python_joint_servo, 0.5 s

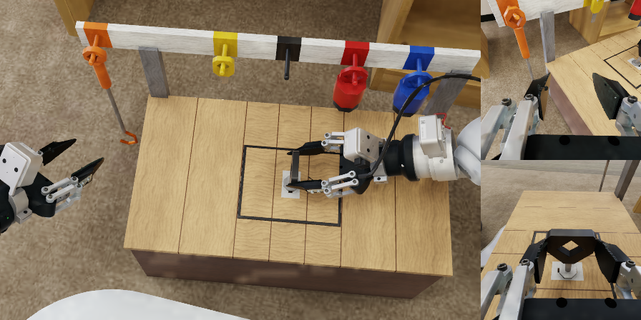R joints 14 54 -85 65 65 27 -53, 463 -5 295, -12 90 -42, 99 14 1, 52. L joints 137 -26 -69 -128 -59 0 -1, 381 287 391, 79 -36 -50, -41 -91 0, 51. Camera 90 -6 1184, 38 9 -92, 22 -97 0
right.servo_j([0.252, 0.946, -1.485, 1.136, 1.137, 0.465, -0.924])
right.gripper.move(0.052)
left.servo_j([2.390, -0.447, -1.205, -2.240, -1.025, -0.002, -0.022])
left.gripper.move(0.051)

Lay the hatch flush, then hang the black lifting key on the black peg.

right.servo_j([0.314, 0.878, -1.483, 1.264, 1.139, 0.390, -0.867])
right.gripper.move(0.011)
left.gripper.move(0.052)
